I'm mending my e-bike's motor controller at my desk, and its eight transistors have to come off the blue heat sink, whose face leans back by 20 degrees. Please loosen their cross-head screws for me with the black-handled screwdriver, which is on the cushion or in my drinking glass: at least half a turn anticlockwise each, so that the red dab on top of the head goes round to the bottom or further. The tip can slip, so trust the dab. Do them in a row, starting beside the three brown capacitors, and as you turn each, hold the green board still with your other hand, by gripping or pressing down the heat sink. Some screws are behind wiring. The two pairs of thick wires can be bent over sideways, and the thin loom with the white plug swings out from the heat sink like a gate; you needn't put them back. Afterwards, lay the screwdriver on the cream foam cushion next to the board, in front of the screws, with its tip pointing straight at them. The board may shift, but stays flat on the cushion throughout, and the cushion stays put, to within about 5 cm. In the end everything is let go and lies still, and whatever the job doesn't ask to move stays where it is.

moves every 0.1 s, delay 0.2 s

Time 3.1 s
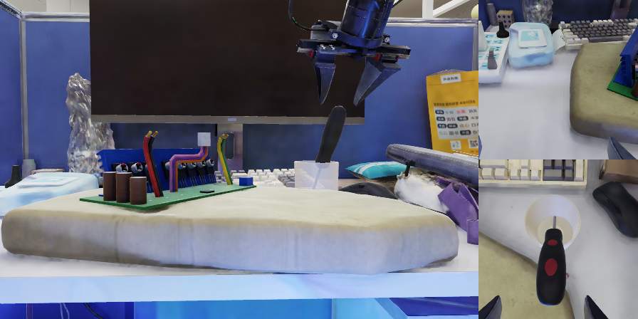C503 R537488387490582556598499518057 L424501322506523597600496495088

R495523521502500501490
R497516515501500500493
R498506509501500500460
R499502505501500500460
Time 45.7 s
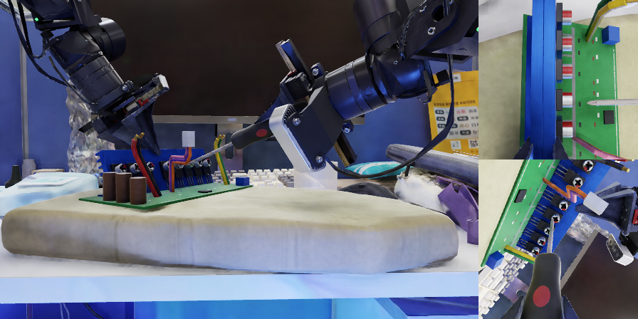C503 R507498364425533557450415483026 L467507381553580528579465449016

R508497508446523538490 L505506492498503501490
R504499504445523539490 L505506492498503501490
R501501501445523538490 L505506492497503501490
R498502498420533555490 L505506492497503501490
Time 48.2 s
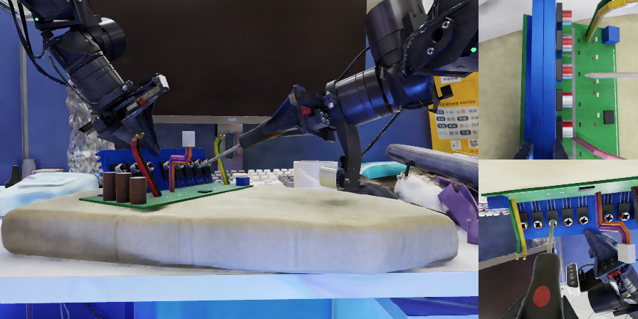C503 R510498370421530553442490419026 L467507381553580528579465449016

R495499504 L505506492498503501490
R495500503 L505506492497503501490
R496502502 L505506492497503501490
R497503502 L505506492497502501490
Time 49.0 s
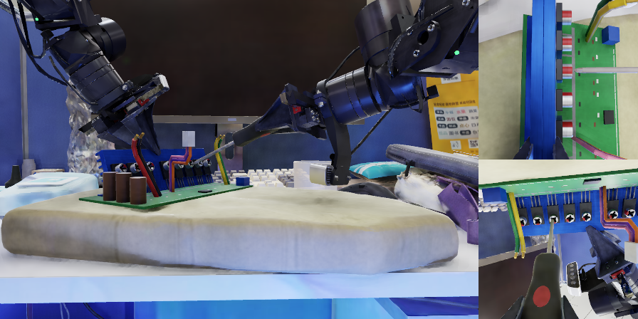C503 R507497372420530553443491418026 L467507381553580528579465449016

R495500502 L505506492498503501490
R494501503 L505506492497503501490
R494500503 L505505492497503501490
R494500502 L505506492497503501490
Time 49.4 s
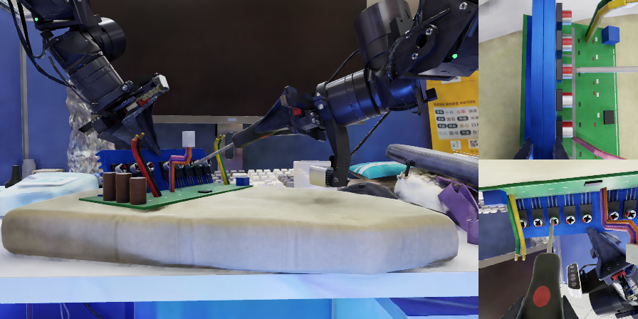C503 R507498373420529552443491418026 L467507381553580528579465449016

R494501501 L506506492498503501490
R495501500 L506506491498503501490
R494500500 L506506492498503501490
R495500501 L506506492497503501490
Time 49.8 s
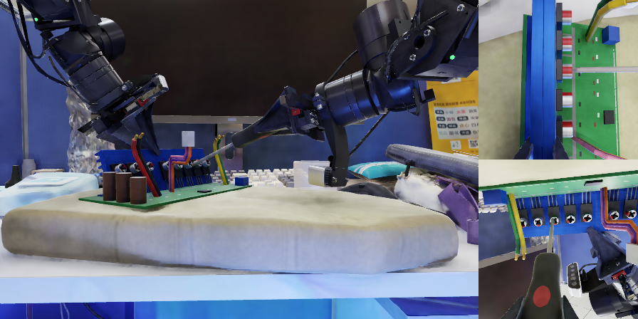C503 R507498373420529552444491418026 L467507381553580528579465450016

R495501500 L506506492497503501490
R494501500 L506506491497503501490
R497500500 L506506491498503501490
R499499499 L506506491498503501490
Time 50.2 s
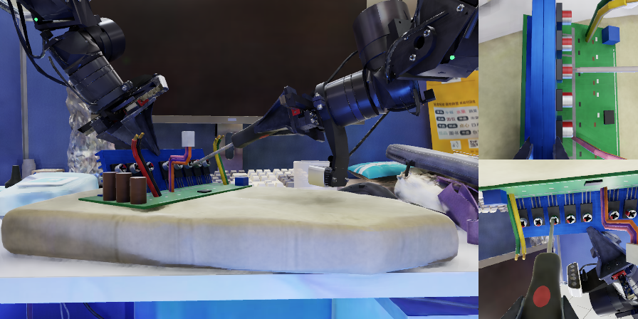C503 R507498373420529552444491418026 L467507381553580528579465450016

R500498497 L506506492497503501490
R501498496 L506505492497503501490
R502497497 L506506491497503501490
R501497497 L506506491497503501490
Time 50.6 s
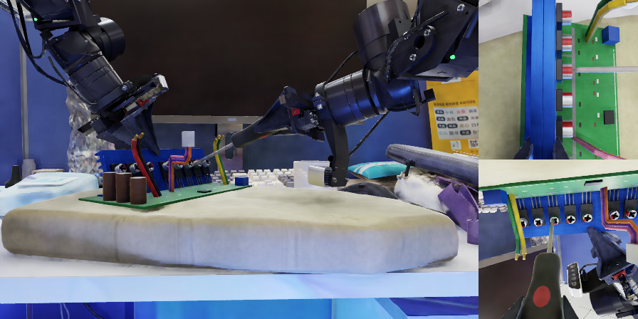C503 R507498373420529552443491418026 L467507381553580528579465449016

R501498498 L506506492497503501490
L506506492497503501490
L506506491497503501490
L506506491498503501490
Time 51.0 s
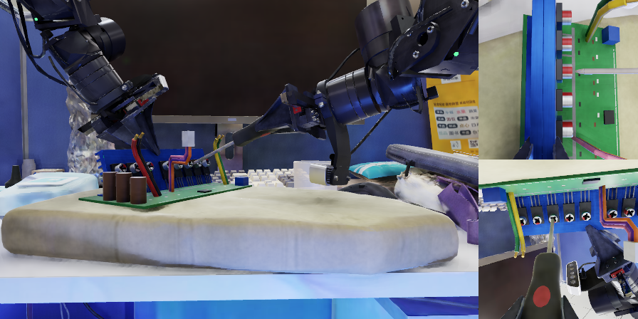C503 R507497372420529552443491418026 L467507381553580528579465450016

L506506492498503501490
L506506492497503501490
L506506492497503501490
L506506492497503501490
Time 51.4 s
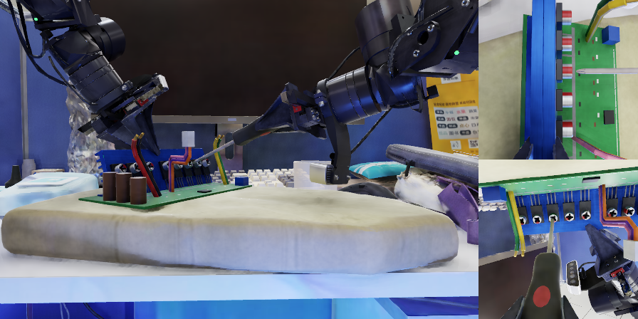C503 R507497372420529552443491418026 L467507381553580528579465449016

R499500500 L506506492497503501490
R498500501 L506506492498503501490
R497500502 L506506492498503501490
R496501503 L506506492498503501490
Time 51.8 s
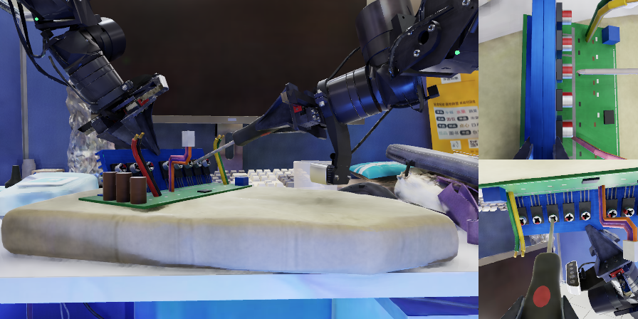C503 R508497372420529552443491418026 L467507381553580528579465450016

R496502503 L506506492497503501490
R497503504 L506506492497503501490
R496502504 L506506492497503501490
R496502504 L506506492498503501490
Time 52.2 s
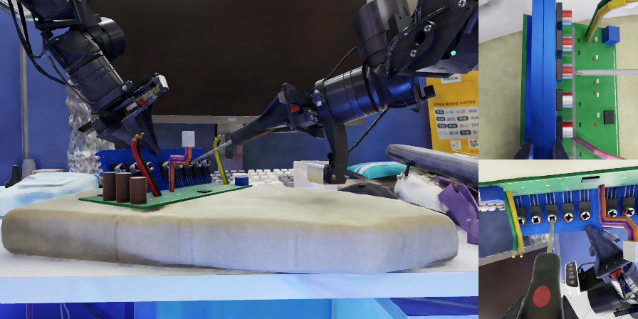C503 R507497373420529552444491418026 L467507381553580528579465450016

R497503503 L506506491498503501490
R498502503 L506506492498503501490
R499501502 L506506492497503501490
R499501502 L506506492497503501490
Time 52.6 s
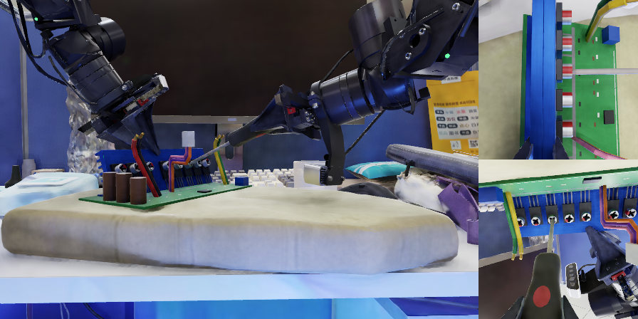C503 R506497373420529552444491418026 L467507381553580528579465449016

R499501501 L506506492497503501490
R499501501 L506506492497503501490
R499501501 L506506492498503501490
L506506492498503501490
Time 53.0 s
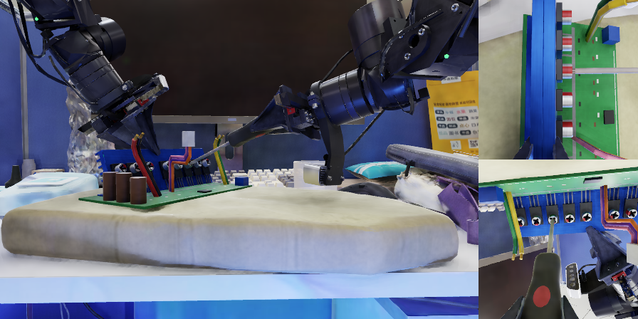C503 R506497373420529552444492418026 L467507381553580528579465450016

L506506492498503501490
L506506492497503501490
L506506492497503501490
R499502501 L506506492498503501490
R498503501500499499490 L506506492498503501490
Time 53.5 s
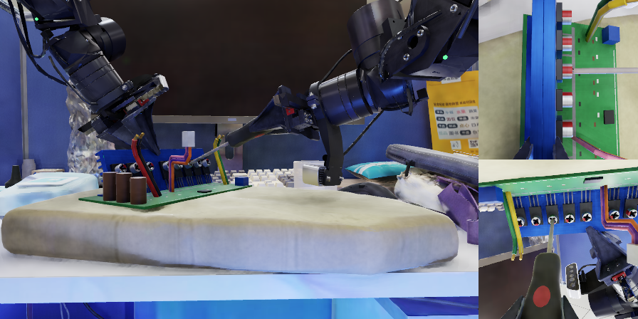C503 R505497374420529552444492418026 L467507381553580528579465450016

R498503501499499498490 L506506492498503501490
R498504500497499497490 L506506492497503501490
R498505499496499496490 L506506492498503501490
R499506498496500495490 L506506492498503501490
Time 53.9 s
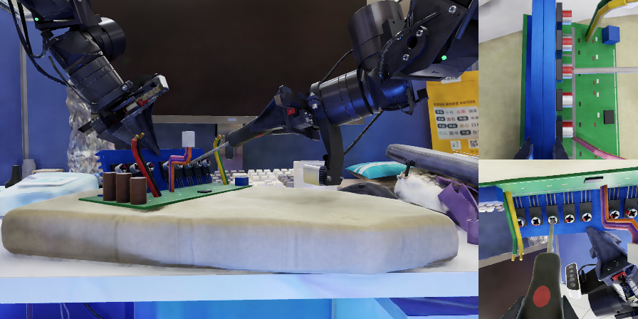C503 R506497374419529551445491417026 L467507381553580528579465450016

R499508498496500494490 L506506492498503501490
R500509497495500494490 L506505492497503501490
R500510497495500495490 L506505492498503501490
R500511496496501497490 L506506491498503501490
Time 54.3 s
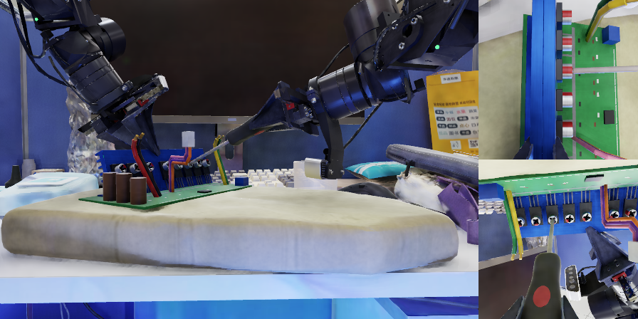C503 R505496375419533549446492417026 L467507381553580528579465450016

R501512496496501497490 L506506492498503501490
R501512496496501498490 L506506492497503501490
R501512496496501498490 L506506492497503501490
R501512496496501498490 L506506492497503501490
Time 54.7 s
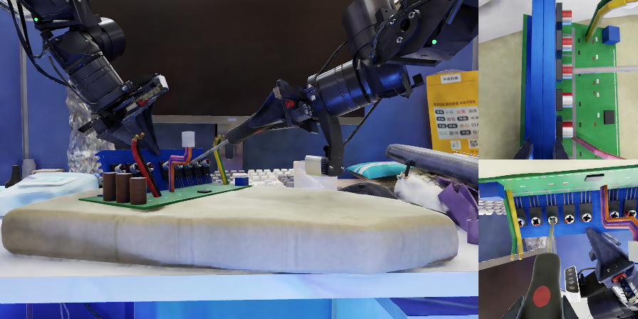C503 R505496375420534549446492416026 L467507381553580528579466449016

R500511497496501498490 L506506491497503501490
R500510497496501498490 L506505491498503501490
R500510497496501498490 L506505492498503501490
R501512496496501498490 L506506492497503501490
R501513496496501497490 L506506492497503501490
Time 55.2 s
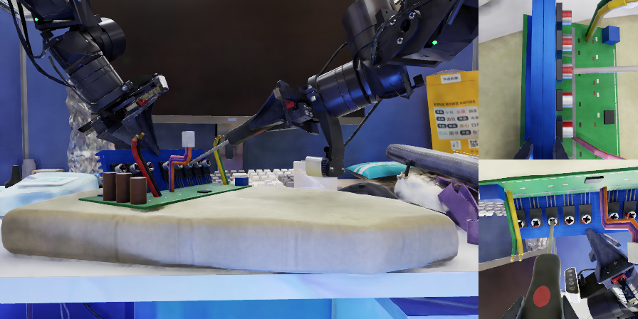C503 R505496374420534549446492416026 L467507381553580528579466449016

R502514495495501497490 L506506491497503501490
R502516495495501497490 L506505491498503501490
R502517494495501497490 L506505492498503501490
R503518494495502497490 L506506492497503501490
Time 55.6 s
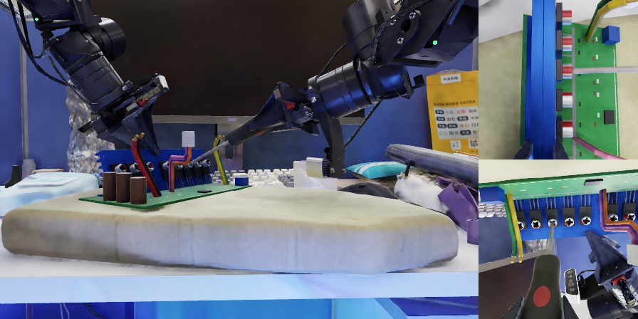C503 R506497374420535549445492417026 L467507381553580528579466450016

R502515495495501498490 L506506491497503501490
R501512497496501498490 L506505491497503501490
R500507498498501499490 L506505492498503501490
R499504500499500500490 L506506491497503501490
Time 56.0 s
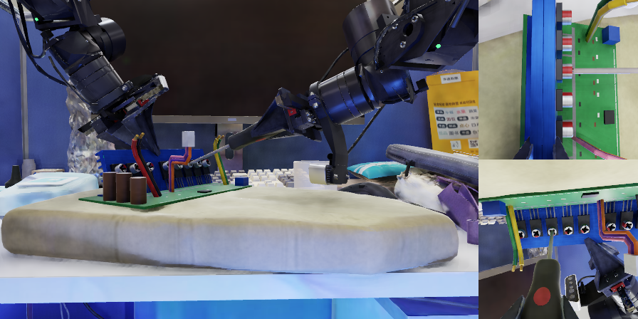C503 R506499373421537549445491417026 L467507381553580528579466450016

R499501501 L506506492497503501490
R498499502501500501490 L506506491497503501490
R498500501 L506506491498503501490
R498500501 L506506492498503501490
R498499501 L506505492497503501490
